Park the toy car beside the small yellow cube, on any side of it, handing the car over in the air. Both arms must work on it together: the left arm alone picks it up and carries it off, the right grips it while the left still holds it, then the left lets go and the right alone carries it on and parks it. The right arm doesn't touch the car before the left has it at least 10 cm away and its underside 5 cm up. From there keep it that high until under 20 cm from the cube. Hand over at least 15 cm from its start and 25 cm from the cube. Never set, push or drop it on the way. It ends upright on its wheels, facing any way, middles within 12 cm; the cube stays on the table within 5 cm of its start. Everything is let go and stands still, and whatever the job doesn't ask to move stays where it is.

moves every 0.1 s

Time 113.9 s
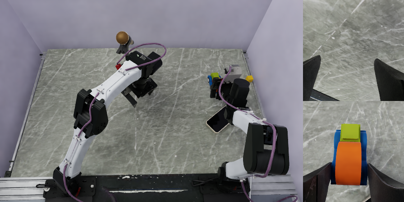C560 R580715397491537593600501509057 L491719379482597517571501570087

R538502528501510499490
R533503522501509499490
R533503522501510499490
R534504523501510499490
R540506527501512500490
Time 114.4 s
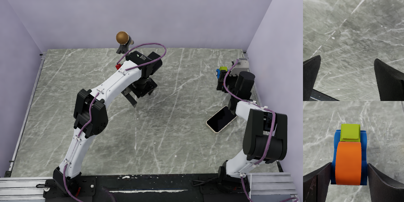C560 R590715406500536593600500500057 L491719379482597517571501570087

R536506522500511500490
R533511518500511500490
R526514514500510501490
R525517514500510501490
R524517512500510501490
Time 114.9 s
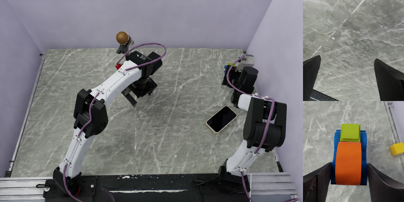C560 R601719414512537592599499487057 L491719379481597517571501570087

R522513510501509501490
R519509508502508500490
R516508507502507500490
R514509505502507501490
R513510505501507501490
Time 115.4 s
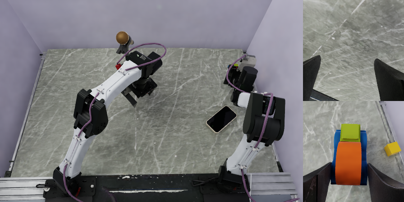C560 R605722416518537591598499481057 L491719379481597517571501570087

R513510504501507501490
R513510505501506501490
R511509504501505501490
R509507502501504501490
R507505501501503500490
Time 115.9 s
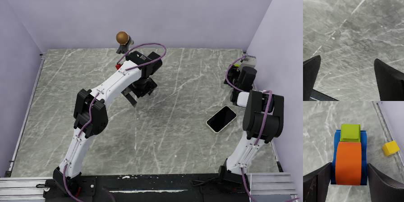C560 R607724417522537590597499477057 L491719379481597517571501570087

R507504501501503500490
R506504500
R506505500
R505505500
R504504499
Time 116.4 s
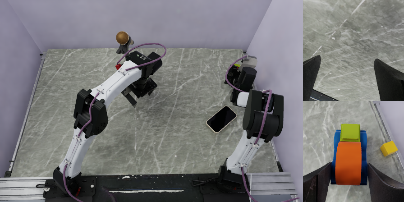C560 R608725418524536590597499475057 L491719379481597517571501570087

R502502499
hold
hold
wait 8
R502508499
R504515498
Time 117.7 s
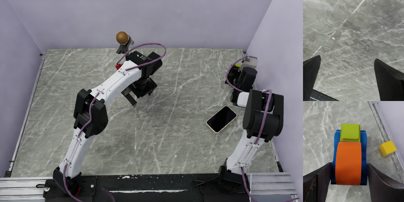C560 R609725418524536590597500474057 L491719379481597517571501570087

R505521498
R505525496
R503524495
R501519495
R499516496
